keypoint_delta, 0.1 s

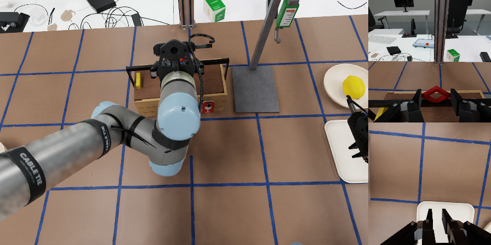R 424 618 190, 0 100 0, -9 0 100, 19. L -46 539 446, -6 51 86, 100 1 6, 51. Camera 798, -4 91 42, 100 5 0

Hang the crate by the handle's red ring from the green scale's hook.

R500500500500500505501500496 L524494498463497499542498504
